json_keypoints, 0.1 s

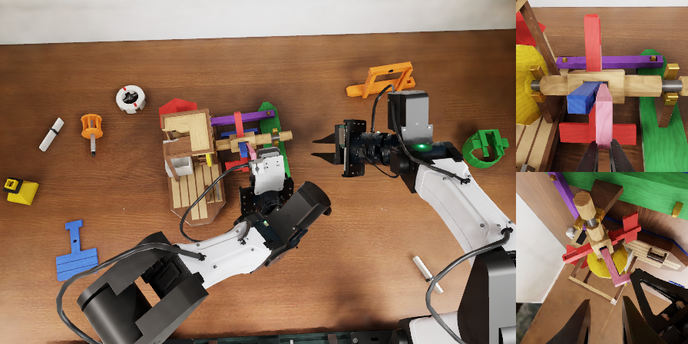R 364 -101 170, 33 76 -56, -89 4 -46, 18. L 347 20 115, 87 22 -44, 20 -98 -9, 8. Camera 19 32 914, 37 -2 -93, -4 -100 0
{"right": {"points": [324.9, -191.9, 237.7, 381.2, -101.5, 179.0, 347.0, -99.9, 161.5]}, "left": {"points": [242.7, -5.9, 168.5, 349.9, 6.6, 114.2, 344.5, 33.5, 116.8]}}

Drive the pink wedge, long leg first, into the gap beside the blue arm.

{"right": {"points": [324.8, -192.0, 237.8, 381.4, -101.7, 179.3, 346.7, -100.0, 161.4]}, "left": {"points": [248.0, -5.4, 164.0, 354.9, 9.8, 110.8, 351.0, 29.4, 112.3]}}
